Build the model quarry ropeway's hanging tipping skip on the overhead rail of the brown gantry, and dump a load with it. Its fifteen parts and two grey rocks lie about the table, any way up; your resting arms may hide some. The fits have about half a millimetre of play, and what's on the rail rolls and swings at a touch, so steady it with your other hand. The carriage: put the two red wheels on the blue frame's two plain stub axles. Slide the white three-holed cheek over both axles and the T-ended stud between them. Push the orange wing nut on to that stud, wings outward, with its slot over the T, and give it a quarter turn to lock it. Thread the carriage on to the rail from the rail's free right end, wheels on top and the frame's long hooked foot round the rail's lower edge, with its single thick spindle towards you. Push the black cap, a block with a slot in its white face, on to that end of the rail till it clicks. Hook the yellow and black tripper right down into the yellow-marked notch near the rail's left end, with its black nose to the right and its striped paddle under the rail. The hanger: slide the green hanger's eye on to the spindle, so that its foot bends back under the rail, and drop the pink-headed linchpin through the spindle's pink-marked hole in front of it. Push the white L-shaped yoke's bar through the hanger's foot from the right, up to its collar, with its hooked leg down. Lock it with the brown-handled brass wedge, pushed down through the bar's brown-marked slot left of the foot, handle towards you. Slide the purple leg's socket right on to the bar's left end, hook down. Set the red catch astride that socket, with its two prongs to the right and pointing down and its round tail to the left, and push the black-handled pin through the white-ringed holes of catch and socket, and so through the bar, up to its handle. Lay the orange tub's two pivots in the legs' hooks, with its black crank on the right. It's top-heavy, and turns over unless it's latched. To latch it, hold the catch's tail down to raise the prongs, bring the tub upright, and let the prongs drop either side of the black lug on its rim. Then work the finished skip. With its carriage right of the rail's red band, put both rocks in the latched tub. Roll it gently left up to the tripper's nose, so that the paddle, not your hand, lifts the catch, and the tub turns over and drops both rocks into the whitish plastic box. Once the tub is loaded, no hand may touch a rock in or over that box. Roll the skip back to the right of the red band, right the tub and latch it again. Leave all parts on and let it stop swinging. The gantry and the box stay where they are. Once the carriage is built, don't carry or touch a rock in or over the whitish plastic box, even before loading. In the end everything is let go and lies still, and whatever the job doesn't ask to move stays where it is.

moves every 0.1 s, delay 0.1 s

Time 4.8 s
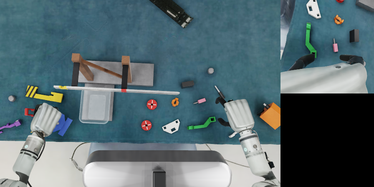C579 R574754288456589514481475595054e621673222 L415764284470594516549500587017e391670222

R440519511492493502500
R439519511491493503500
R441520511491493501500
R441519511492493501500
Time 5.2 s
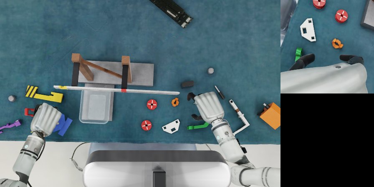C579 R551763293454589499472487595054e613680234 L415764284470594516549500587017e391670222

R445517510493494501500
R450516510493494501500
R459513508494495501500
R466511507496496501500
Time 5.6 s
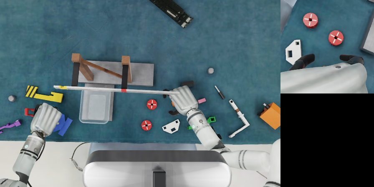C579 R530770297454588486464496593054e601685245 L415764284470594516549500587017e391670222

R474509505497497500500
R479507504497498500500
R489503502
R496501501
